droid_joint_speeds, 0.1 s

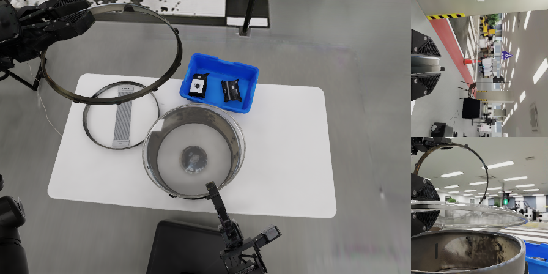R joints 38 -16 20 -139 -88 7 0, 333 -5 251, 83 56 2, 2 0 -100, 13. L joints -53 49 -1 -87 45 43 -61, 598 303 558, 59 -81 -2, -81 -59 -3, 24. Camera 304 7 861, 28 5 -96, 19 -98 0

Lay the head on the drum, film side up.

[-0.01, 0.01, 0.02, 0.00, 0.00, 0.00, -0.01, 1.00, 0.00, 0.00, 0.00, 0.00, 0.00, 0.00, 0.00, 1.00]
